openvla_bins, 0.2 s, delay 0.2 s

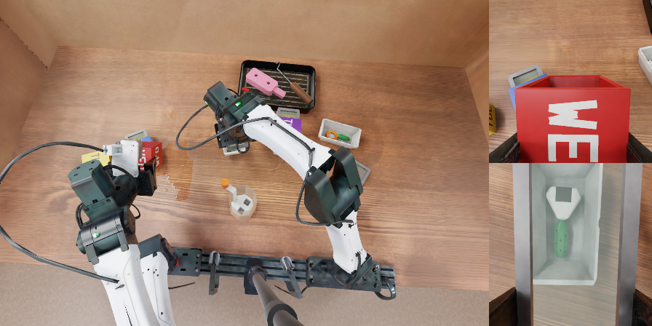R -23 -77 827, -4 11 99, 98 -21 6, 70. L -250 -3 685, 4 -55 83, 100 6 -1, 55. Camera 858, 1 -37 -93

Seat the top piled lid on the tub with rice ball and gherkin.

128 128 128 128 128 128 77 128 128 128 128 128 128 38
